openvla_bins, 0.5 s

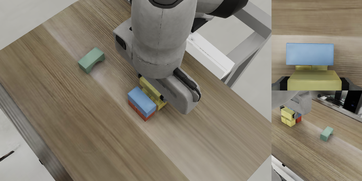R 38 -11 561, 0 43 90, -67 -67 32, 60. Camera 558, -1 -44 -90

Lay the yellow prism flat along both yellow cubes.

128 130 130 128 128 128 178
